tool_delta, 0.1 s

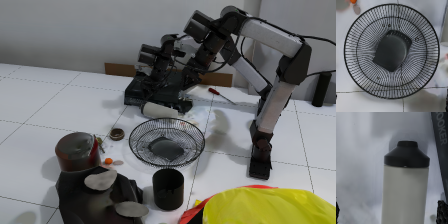R -77 651 1184, -32 94 8, 47 9 88, 84. L 64 456 926, -47 87 16, 30 -2 95, 94. Camera 775, 0 53 85, 100 0 0

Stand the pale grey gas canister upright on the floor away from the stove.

R490511505490497501499
